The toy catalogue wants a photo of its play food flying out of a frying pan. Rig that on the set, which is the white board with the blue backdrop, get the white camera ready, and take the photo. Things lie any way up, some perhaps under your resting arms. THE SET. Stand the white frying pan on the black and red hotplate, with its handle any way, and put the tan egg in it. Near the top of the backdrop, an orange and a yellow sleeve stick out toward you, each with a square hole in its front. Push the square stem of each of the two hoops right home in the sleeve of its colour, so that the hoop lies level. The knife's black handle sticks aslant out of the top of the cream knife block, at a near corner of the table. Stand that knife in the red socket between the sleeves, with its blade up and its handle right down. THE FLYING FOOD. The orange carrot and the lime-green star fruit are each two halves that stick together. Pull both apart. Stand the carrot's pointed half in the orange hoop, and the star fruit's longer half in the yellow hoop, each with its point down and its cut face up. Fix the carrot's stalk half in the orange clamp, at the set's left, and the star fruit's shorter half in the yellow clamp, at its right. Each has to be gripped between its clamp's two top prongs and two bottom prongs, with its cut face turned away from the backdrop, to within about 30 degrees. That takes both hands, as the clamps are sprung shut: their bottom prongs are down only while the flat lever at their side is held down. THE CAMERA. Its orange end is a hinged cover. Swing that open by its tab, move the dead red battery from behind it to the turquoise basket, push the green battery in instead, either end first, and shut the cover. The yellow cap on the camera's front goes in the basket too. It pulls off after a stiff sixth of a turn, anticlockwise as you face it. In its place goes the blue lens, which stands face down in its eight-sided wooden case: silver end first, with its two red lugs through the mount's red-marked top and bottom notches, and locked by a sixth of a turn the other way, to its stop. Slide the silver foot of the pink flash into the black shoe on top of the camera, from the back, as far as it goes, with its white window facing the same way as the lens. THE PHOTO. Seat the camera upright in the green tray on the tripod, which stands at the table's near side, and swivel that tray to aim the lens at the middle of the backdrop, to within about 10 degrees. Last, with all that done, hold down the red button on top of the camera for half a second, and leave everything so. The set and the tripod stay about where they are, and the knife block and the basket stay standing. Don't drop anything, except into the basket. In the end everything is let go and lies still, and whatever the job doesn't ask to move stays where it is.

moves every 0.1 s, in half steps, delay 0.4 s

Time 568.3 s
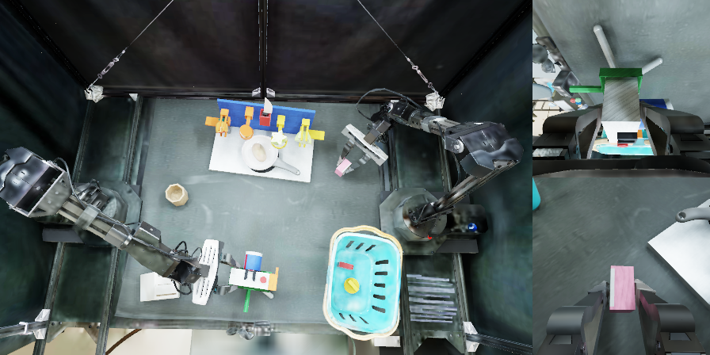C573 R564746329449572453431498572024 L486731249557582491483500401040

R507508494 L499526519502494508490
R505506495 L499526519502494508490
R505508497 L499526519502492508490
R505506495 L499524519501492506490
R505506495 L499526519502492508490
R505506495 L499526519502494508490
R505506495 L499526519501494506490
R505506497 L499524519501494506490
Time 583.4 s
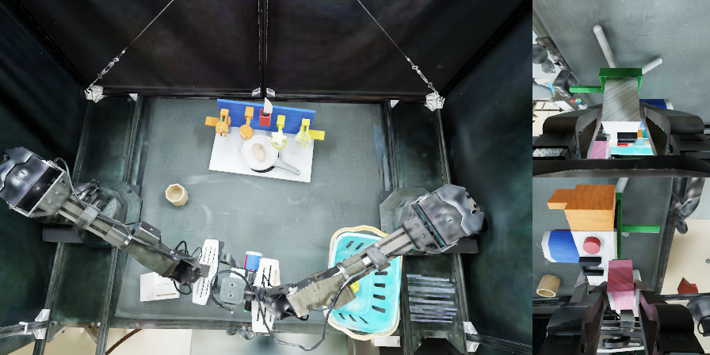C573 R490716241450586508486501401023 L486731249557582491483500401040

R503500528 L499526519502492508490
R502500531 L499524519501494506490
R502502531 L499524519501494506490
R500502533 L499524519501492506490
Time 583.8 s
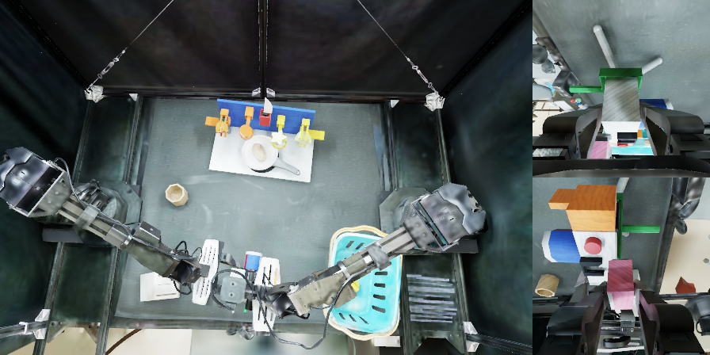C573 R490716242450586507487500401023 L486731249557582491483500401040

R503502534 L499526519502492508490
R501500535 L499526519502494508490
R501502535 L501524518501494506490
R501502535 L499526519502492508490
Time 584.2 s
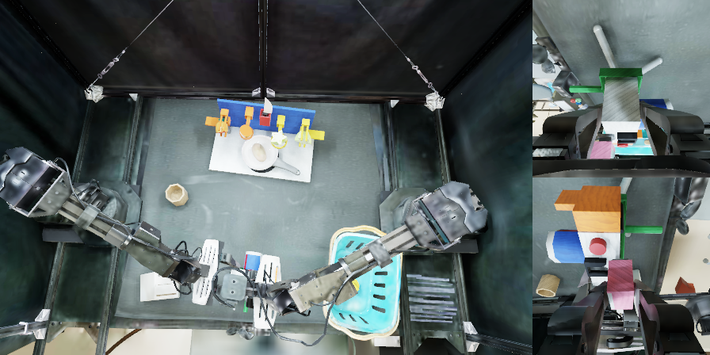C573 R491716243450586506488500401023 L486731249557582491483500401040

R501502537 L499526519502494508490
R502502541 L498524517502494508490
R503502545 L498524517502494508490
R503504545501506498490 L498526517502494508490
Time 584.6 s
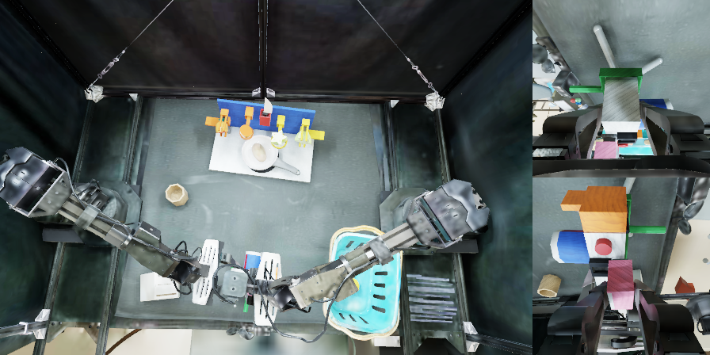C573 R491716244449586506488499401023 L486731249557582491483500401040

R502504547501506498490 L497526513501494506490
R500500500500500500490 L497526513501494506490
R500500500 L497526513502496508490
L497526511502496508490
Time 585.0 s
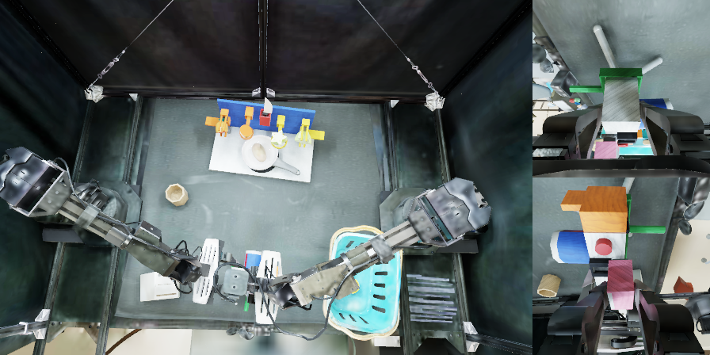C573 R491716245449586505489499401023 L486731250557582491484500401040

R501504506 L495526512502496508490
R499500504 L497526511501494506490
R499500504 L497526511502494508490
R499500504 L495526512502496508490
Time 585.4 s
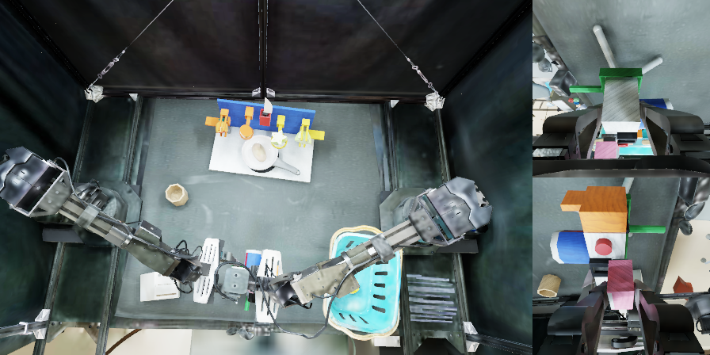C573 R491716245449586505489499401023 L486731250557582491484500401040

R502502508 L497526511501496506490
R500502508 L497526511502496508490
R503502512 L497524511501496506490
R501500512 L497526511502496508490
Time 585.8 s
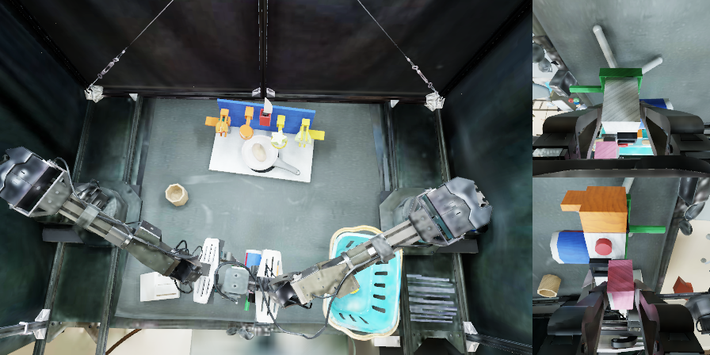C573 R491716245449586505489499401023 L486731250557582491484500401040

R502502514 L495526512502496508490
R502500514 L497524511501494506490
R502502516 L497526511502494508490
R503500520 L497526511501496506490
R503498522 L497524511501496506490
R503496522 L497524511502496508490
R504498524 L497524511502496508490
R504496524 L497526511501496506490
R504498526 L497524511501494506490
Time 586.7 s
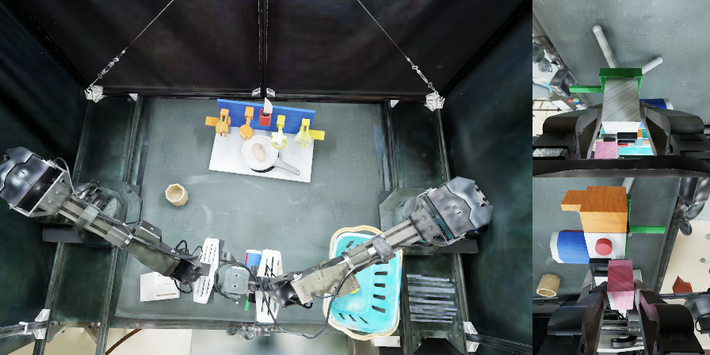C573 R492716245449586504490499401023 L486731250557582491484501401040

R501498527 L497524511501496506490
R501498527 L496524509501496506490
R501498527 L494526508502496508490
R501498529 L494526510502496508490
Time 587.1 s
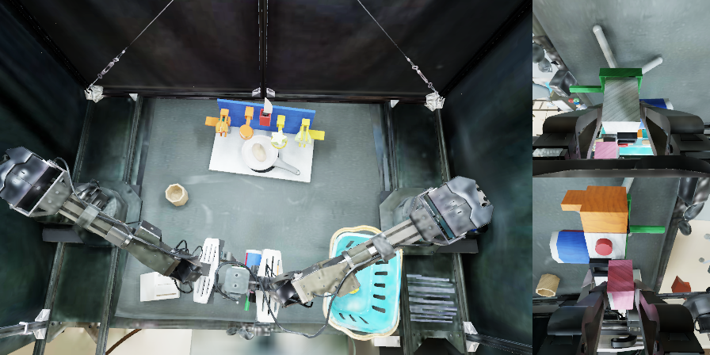C573 R492716245448586504490498401023 L486731250557582492485500401040

R502498531 L494526510502496508490
R500498533 L494526510502496508490
R500498533 L494526510502496508490
R502500531 L494526510502496508490
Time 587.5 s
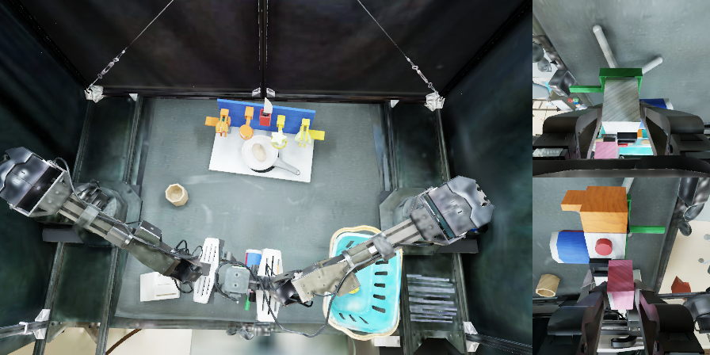C573 R492716245449586504490498400023 L486731250557582492485500401040

R502500532 L494526510502496508490
R503500534 L494526510502496508490
R501498535 L494526510502496508490
R499498535 L497524511501496506490
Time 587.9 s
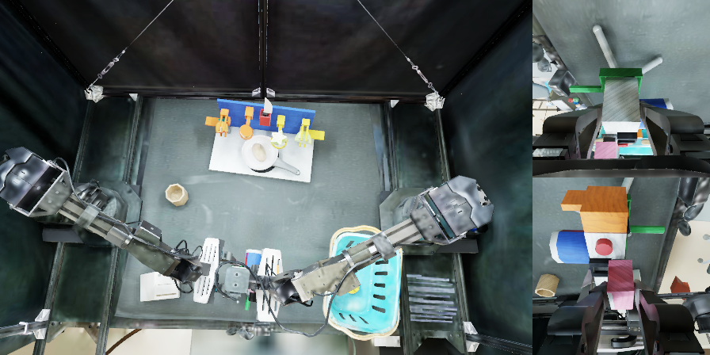C573 R492716245448586503491498400023 L486731250557582492485500401040

R500500500500500500490 L494524510501496506490
L496524509502496508490
L496524509501496506490
R500500506 L494526510502496508490
R499500504 L496524509501496506490
R501502504 L494524510501496506490
L494526510502496508490
L496526509502496508490
L494526510502496508490
L494526510502496508490
L494526510502496508490
L494526510502496508490
R497500497501504496490 L494526510502496508490
R492502485501512487490 L494526510502496508490
R489502480500514485490 L494526510502496508490
R492502484500510492490 L497526511502496508490
R496500484 L494526510502496508490
R497500486 L496524509501496506490
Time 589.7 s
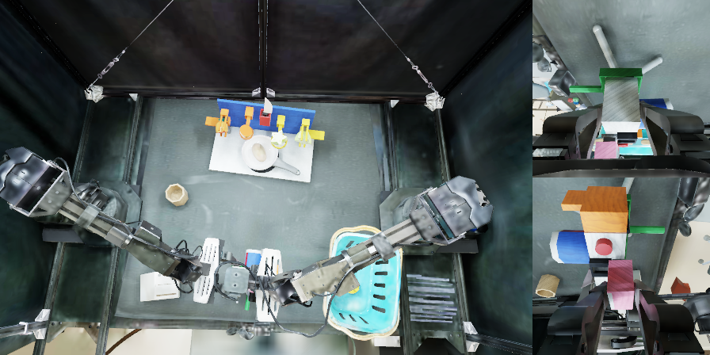C573 R491716245451587505488499401023 L486731250557582492485501401040

R499502488 L494526510502496508490
R498502486 L496524509501496506490
R499502488 L494526510502496508490
R498502486 L494526510502496508490
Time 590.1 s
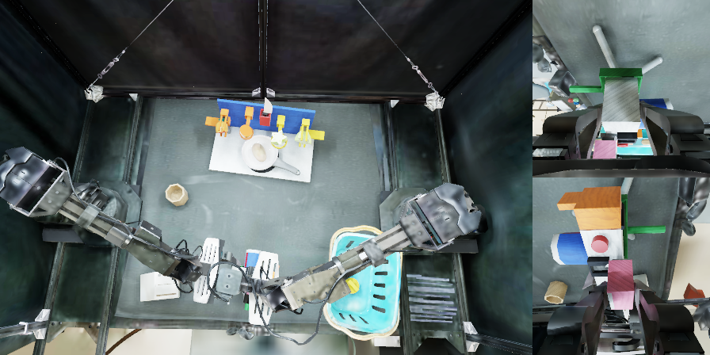C573 R491716245455589509483501402023 L486731250557582492484501401040

R497500486 L494526510502496508490
R498502486 L494526510502496508490
R499502490 L494526510502496508490
R500502494 L494526510502496508490
R500502498 L496526509501496506490
R502502500 L496526509500496506490
R501502504 L494526510502496508490
R502500508 L494526510502496508490
R503502512 L496524509501496506490
R503502514 L494526510502496508490
R504502517 L496524509502496508490
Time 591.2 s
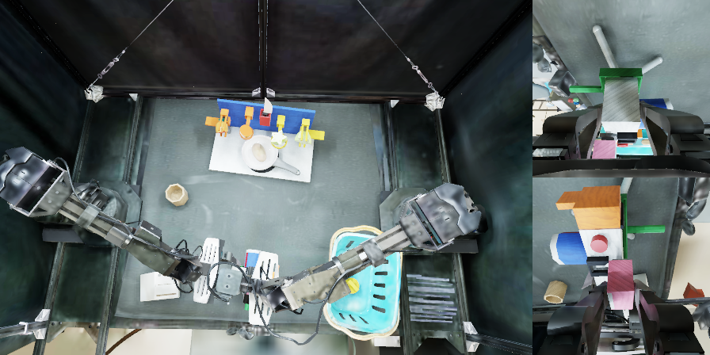C573 R490716245455589508483501401023 L486731250557582492484501401040

R503502520 L494526510502496508490
R503500522 L494526510502494508490
R502502524 L496524509501496506490
R503502526 L494526510502496508490
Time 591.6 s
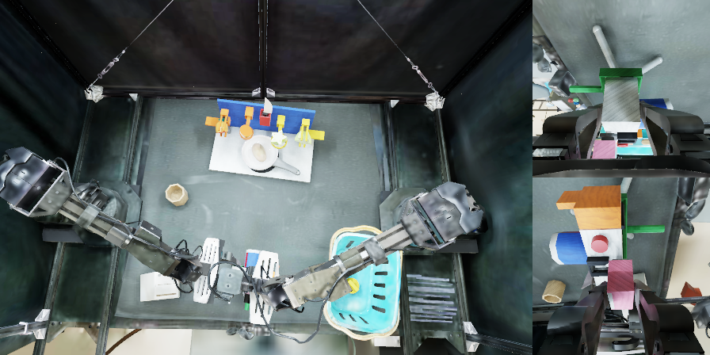C573 R491716245454589507484500401023 L486731250557582492484501401040

R503504528 L494526510502496508490
R500500500500500500490 L494526510502496508490
R500500500 L496524507501496506490
L494526510502496508490
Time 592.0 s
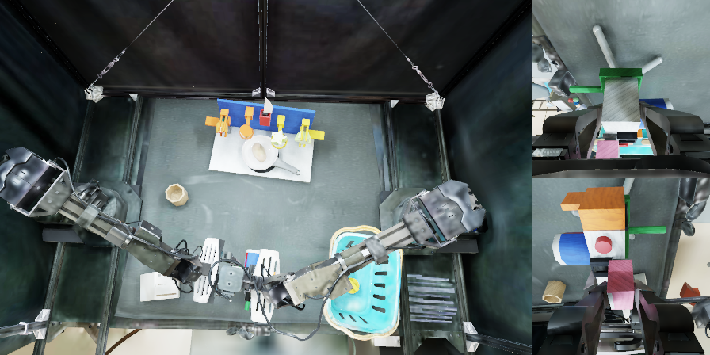C573 R491716246454588506485499401023 L486731250557582492485501401040

L494526510502496508490
L494526510502496508490
L494526510502496508490
L494526510502496508490
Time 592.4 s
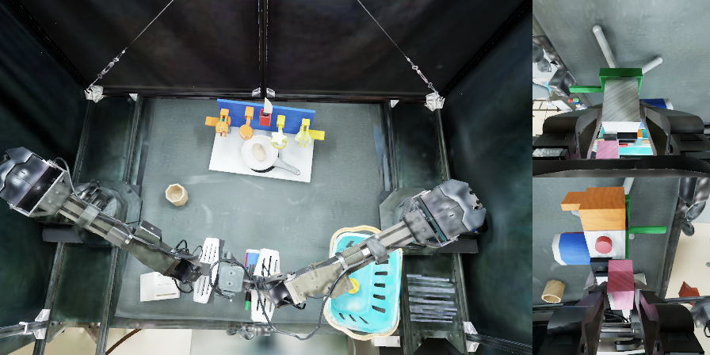C573 R491716246454588506485499401023 L486731250557582492485501401040

R501500506 L494526510502496508490
R501500506 L494526510502496508490
R502500508 L494526510502496508490
R502500508 L494526510502496508490
R501500510 L494526510502496508490
R501500512 L494526510502496508490
R502500514 L494526510502496508490
R504500516 L494526510502496508490
R504496516 L496526507501496506490
R504496516 L494526510502496508490
R504498517 L494524510501496506490
R503496518 L494526510502496508490
R505498519 L496524509502496508490
R503496522 L494524510501496506490
R505496521 L494526508502496508490
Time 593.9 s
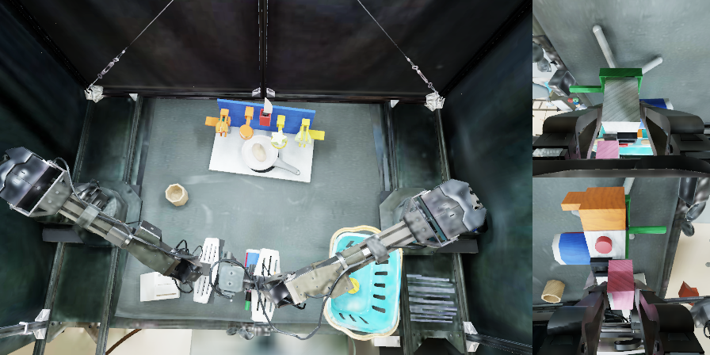C573 R491716246453588506486499401023 L486731250557582492485501401040

R503498522 L494526510502496508490
R504498524 L494526510502496508490
R503498522 L494526510502496508490
R504496524 L494526510502496508490
R504496524 L494524508502496508490
